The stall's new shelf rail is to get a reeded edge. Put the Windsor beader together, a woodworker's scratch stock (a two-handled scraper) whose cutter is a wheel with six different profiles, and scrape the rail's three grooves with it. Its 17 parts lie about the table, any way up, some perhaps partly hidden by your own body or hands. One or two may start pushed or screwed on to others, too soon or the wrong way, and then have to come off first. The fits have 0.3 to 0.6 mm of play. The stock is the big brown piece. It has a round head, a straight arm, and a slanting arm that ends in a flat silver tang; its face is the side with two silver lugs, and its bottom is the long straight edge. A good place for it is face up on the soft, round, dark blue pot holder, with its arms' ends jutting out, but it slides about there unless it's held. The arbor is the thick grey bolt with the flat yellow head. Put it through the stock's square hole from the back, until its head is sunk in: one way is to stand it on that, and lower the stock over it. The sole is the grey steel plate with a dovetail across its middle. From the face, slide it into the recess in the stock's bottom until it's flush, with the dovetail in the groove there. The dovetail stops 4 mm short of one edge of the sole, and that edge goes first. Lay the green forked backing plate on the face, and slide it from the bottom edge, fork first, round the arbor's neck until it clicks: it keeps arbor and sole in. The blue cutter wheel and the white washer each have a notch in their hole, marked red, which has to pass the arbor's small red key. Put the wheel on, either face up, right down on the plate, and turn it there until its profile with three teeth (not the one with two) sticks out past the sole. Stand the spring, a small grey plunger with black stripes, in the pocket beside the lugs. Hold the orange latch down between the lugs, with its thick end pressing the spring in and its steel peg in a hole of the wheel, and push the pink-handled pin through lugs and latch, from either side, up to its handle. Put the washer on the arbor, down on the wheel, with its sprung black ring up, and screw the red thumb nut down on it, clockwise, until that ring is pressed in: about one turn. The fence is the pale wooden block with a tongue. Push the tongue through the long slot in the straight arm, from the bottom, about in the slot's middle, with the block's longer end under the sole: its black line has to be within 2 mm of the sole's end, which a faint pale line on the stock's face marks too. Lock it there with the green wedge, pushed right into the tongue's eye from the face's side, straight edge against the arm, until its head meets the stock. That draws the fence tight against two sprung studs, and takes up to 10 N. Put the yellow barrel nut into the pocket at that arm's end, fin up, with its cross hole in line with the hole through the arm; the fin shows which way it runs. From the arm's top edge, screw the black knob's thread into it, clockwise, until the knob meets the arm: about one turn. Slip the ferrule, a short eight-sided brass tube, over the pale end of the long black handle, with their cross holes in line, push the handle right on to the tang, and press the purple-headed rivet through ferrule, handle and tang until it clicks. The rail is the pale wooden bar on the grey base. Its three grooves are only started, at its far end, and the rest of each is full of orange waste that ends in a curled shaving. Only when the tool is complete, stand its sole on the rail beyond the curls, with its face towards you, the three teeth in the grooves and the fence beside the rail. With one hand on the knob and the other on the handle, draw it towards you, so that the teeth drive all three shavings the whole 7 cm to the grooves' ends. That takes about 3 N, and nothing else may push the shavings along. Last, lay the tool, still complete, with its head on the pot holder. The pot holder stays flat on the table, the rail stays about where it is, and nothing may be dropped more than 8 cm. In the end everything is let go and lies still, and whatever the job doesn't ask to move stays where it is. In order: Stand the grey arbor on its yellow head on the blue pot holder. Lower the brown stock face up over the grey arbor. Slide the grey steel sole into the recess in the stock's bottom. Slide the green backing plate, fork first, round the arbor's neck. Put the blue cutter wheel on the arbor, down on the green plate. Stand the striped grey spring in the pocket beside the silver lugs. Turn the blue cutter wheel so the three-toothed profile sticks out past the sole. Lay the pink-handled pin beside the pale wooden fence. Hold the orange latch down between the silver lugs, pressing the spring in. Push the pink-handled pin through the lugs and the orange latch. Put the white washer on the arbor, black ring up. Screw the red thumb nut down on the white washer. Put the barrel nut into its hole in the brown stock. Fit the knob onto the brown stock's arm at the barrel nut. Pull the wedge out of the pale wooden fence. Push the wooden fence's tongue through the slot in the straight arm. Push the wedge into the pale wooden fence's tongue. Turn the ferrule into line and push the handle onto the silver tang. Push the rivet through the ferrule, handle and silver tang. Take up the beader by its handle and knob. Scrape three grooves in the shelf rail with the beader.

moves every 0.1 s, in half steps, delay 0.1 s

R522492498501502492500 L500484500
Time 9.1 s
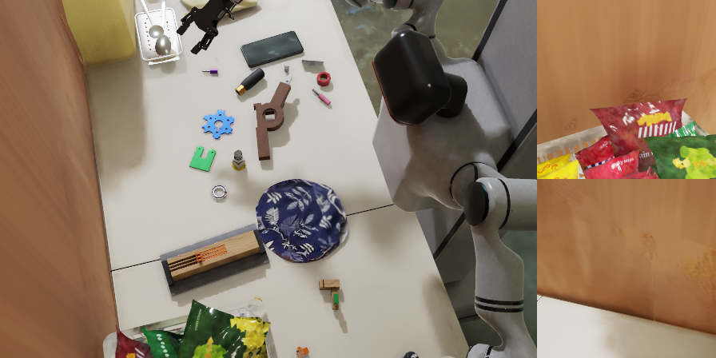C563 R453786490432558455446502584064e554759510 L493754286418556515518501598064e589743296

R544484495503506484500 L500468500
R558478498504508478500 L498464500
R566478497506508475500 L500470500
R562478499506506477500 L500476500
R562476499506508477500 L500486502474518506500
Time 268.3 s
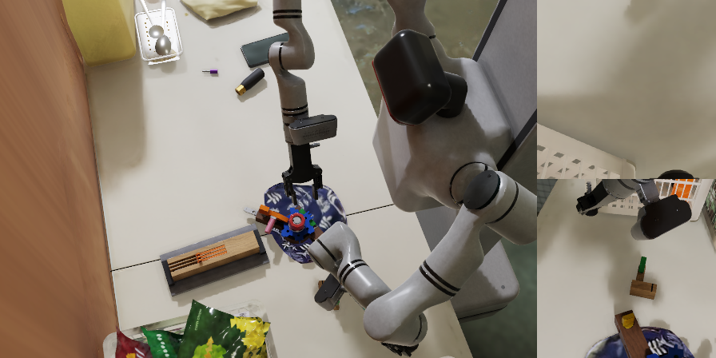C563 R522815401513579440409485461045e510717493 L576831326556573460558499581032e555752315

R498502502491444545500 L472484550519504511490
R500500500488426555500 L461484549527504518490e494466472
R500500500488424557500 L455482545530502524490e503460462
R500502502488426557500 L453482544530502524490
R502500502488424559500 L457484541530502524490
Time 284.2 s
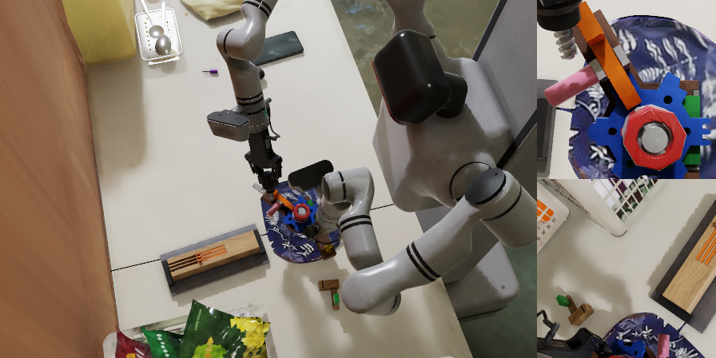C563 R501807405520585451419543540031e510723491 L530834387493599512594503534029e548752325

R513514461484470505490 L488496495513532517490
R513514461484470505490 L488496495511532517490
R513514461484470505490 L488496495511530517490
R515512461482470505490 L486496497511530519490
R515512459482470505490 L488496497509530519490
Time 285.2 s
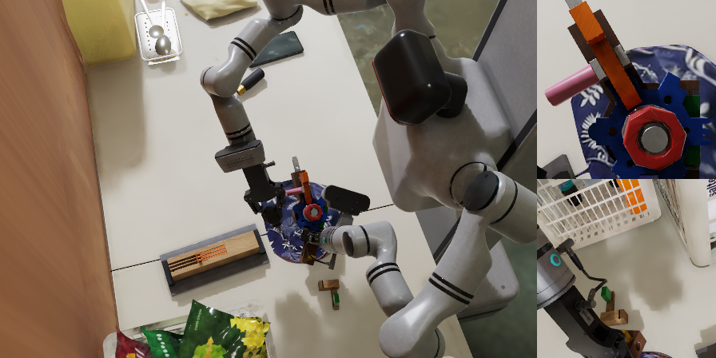C563 R505814388535575443407534487031e509739475 L526834384476589538591534478029e561745306

R513516483 L492494501505514512490
R515518485 L492494503507520516490
R517516483 L492494499507518516490
R509510491 L492494501503508510490e519504491
R506504496 L492494503503514514490e525506490
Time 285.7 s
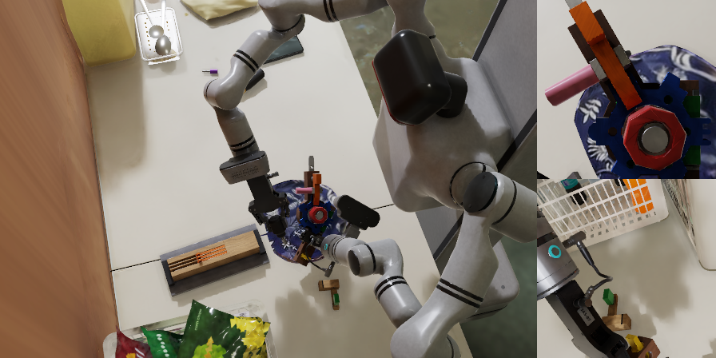C563 R507818385536574443407534486031e510741471 L524834383472586543584544467029e565742302

R504502498 L492492505508524522490
R506502498 L490494499508526525490
R506500500 L488494495506526530490
R506500500 L488492501506526530490
L490492501506526528490
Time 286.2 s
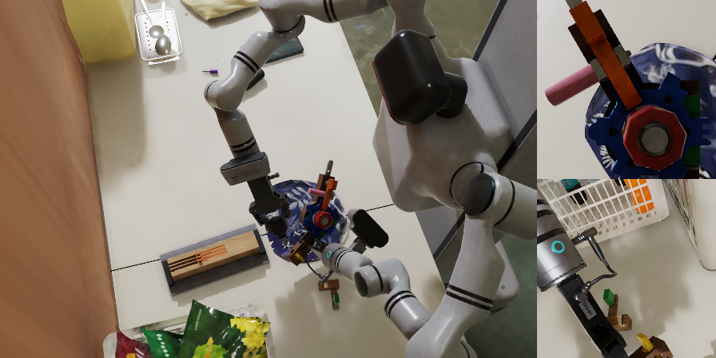C563 R507817385536574443407534486031e510742471 L523833383466577554561562451029e571741299

L490490501504524530490
L490490501504524530490
L494492502506518522490
L492492503503514518490
L496492506503506510490
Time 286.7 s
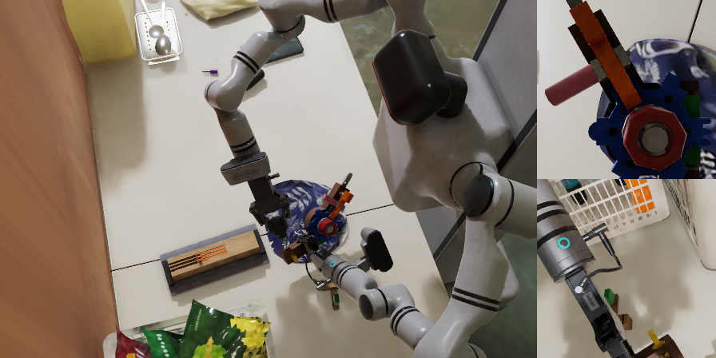C563 R507818385536574443407535486031e510742471 L521833382461568562536573443029e573740297

L498494506
L497492508
L497490508
L497490508
L497492508
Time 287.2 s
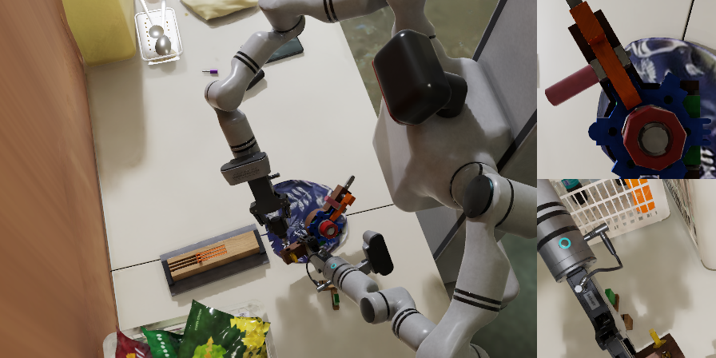C563 R507818385536574443407535486031e510742471 L521833382461567562535574443029e574741297

L498494506
L498496504
hold
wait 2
R500504496
R502506494500500502490
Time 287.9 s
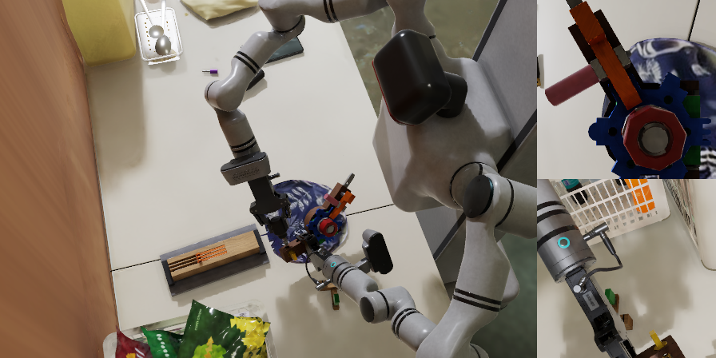C563 R508818385536574443407535486031e510742471 L520832382460567563535574443029e574741297

R500504496
hold
hold
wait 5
R502502498
R502504496
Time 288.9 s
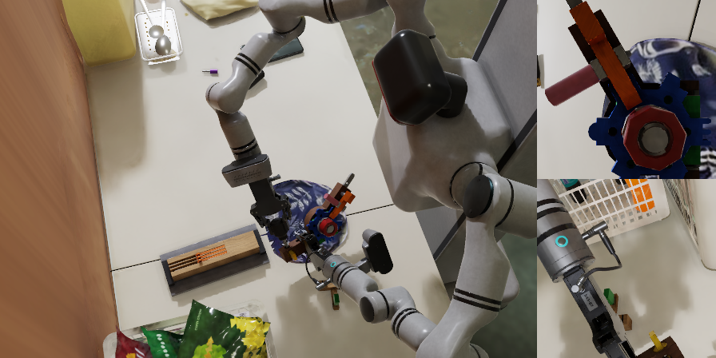C563 R507819384535574443407534486031e510742470 L520832382460567563535575443029e574741297

R506506494
R506506494
R504506494
R504506496
R504504496
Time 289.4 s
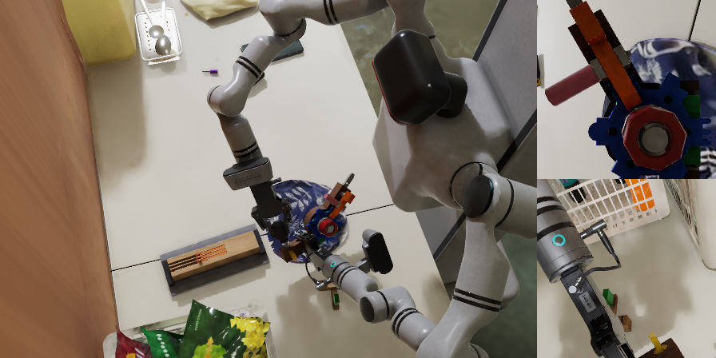C563 R508820383536574443407534486031e510743470 L520832382460567563535575443029e574741297

hold
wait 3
R502502498
R502504496
R502504496
hold
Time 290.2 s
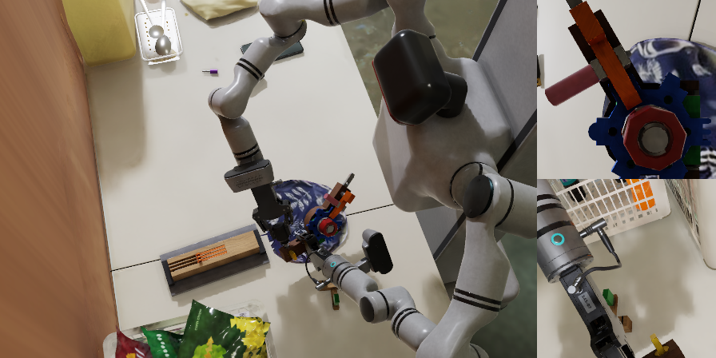C563 R509821382536574443407534486031e510744469 L520832382460567563535575443029e574741297

hold
hold
R500502498
R502504496
R502502498
hold
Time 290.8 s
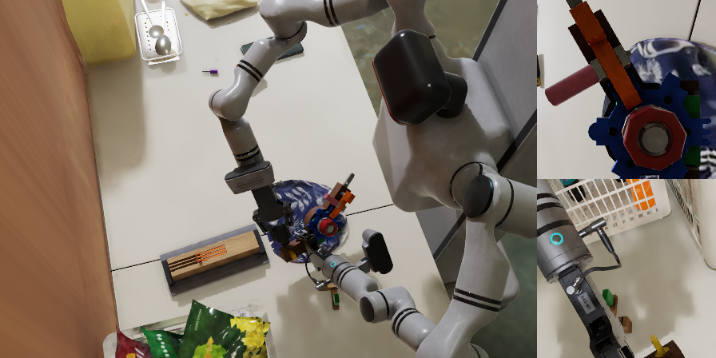C563 R509821382536574443407534486031e510744468 L520832382460567563535574443029e574741297

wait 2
R500500500516534473490
R500500500532570448490
R500500500538578441490
R498500500536576441490
R498500500536578441490
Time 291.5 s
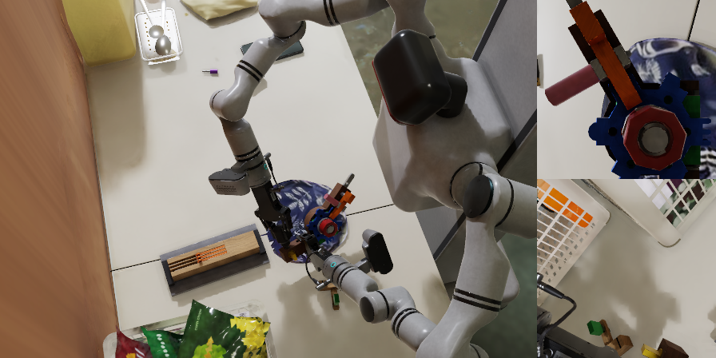C563 R509822382535574443439564546031e510742468 L520832382460567563535574443029e574741297

R500500500538578439490
R500500500538576441490
R500500500538578441490
R500502500538578441490
R500500502538578439490
